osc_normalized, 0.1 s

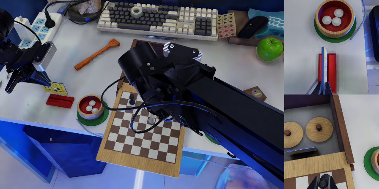R 411 -57 153, 65 -16 -74, -25 -97 0, 11. L 440 282 93, -3 -57 -82, -100 5 0, 3. Camera 75 -28 605, 57 8 -82, 13 -99 0

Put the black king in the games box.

[0.000, 0.000, 0.000, 0.000, 0.000, 0.000, 1.00, 0.000, 0.000, 0.000, 0.000, 0.000, 0.000, 1.00]
